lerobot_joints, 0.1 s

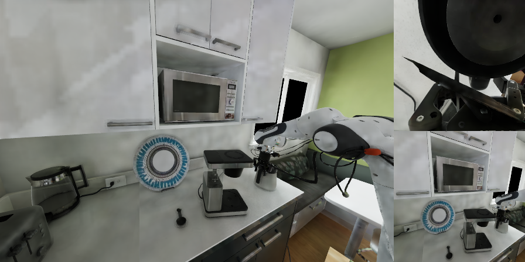R joints 10 17 -41 -107 24 112 -131, 541 -230 137, 0 22 -98, -100 1 0, 65. Camera 130 605 618, 83 -52 -21, -53 -85 2
{"j1.pos": 9.7, "j2.pos": 16.9, "j3.pos": -40.8, "j4.pos": -106.9, "j5.pos": 24.4, "j6.pos": 112.0, "j7.pos": -131.2, "grip.pos": 75}

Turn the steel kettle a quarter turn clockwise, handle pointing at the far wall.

{"j1.pos": 10.0, "j2.pos": 16.1, "j3.pos": -40.8, "j4.pos": -107.4, "j5.pos": 24.1, "j6.pos": 112.1, "j7.pos": -131.0, "grip.pos": 76}
